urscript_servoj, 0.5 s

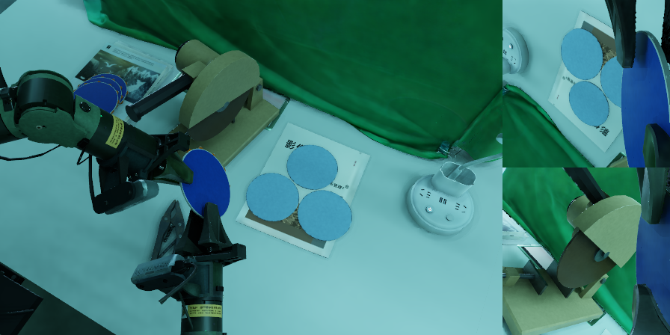R joints 47 74 -15 17 -59 -48, 274 -87 241, 85 53 4, 40 -69 61, 25. L joints -50 96 -98 -5 60 105, 298 -40 284, 31 -52 -79, -40 69 -61, 3. Camera 106 -265 829, 41 23 -88, 50 -87 1
servoj([0.8160, 1.2879, -0.2586, 0.2979, -1.0267, -0.8312]) # right
rq_move(192) # right
servoj([-0.8757, 1.6778, -1.7100, -0.0852, 1.0469, 1.8389]) # left
rq_move(248) # left

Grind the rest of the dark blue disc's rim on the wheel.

servoj([0.8026, 1.2830, -0.2687, 0.2945, -1.0090, -0.8323]) # right
rq_move(255) # right
servoj([-0.8724, 1.6781, -1.7070, -0.0869, 1.0492, 1.8414]) # left
rq_move(255) # left
